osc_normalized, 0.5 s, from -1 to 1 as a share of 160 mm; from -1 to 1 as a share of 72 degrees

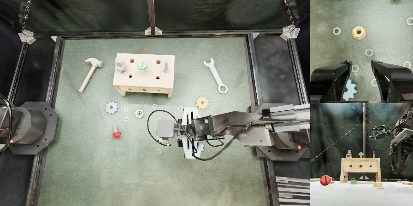R -22 -106 54, -3 30 -95, 100 0 -3, 32. L -2 338 261, -2 -22 -97, 100 -2 -2, 49. Camera -58 -45 645, 25 5 -97, 2 -100 -5

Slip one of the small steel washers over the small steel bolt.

[-0.002, 0.014, -0.015, 0.000, 0.000, 0.003, -0.07, 0.001, -0.003, 0.000, 0.002, 0.001, -0.001, -0.70]
